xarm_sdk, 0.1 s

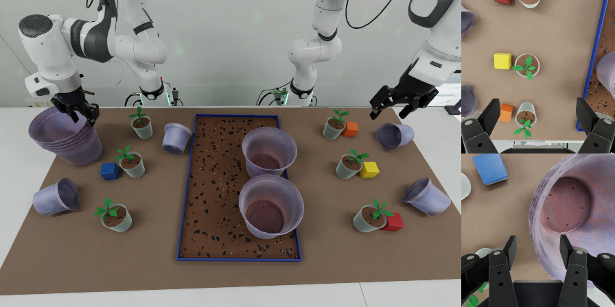R 418 -531 203, -3 -17 -99, -18 -97 17, 55. L 553 437 340, -1 -3 -100, 3 -100 3, 88. Camera 1003 -44 802, -58 4 -81, 4 100 2
right.set_servo_cartesian([418.3, -531.5, 203.4, 170.2, 0.1, -10.5])
right.set_gripper_position(530)
left.set_servo_cartesian([553.4, 437.1, 339.7, 178.0, 0.7, 1.9])
left.set_gripper_position(850)

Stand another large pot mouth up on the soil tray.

right.set_servo_cartesian([429.0, -534.5, 200.8, 169.8, 0.3, -10.5])
right.set_gripper_position(526)
